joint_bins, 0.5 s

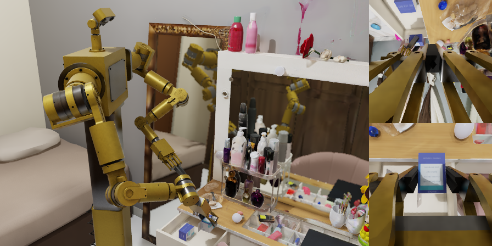R joints -75 64 64 -74 51 50 -39, 465 -156 153, 28 49 -83, 87 -49 0, 46. L joints 27 89 58 -108 8 92 44, 328 25 287, 68 -47 -57, 57 82 0, 0. Camera 479 -1436 1104, -9 93 -34, 99 10 0

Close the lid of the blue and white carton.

130 141 131 166 141 108 91 117 128 128 128 128 128 128 128 1
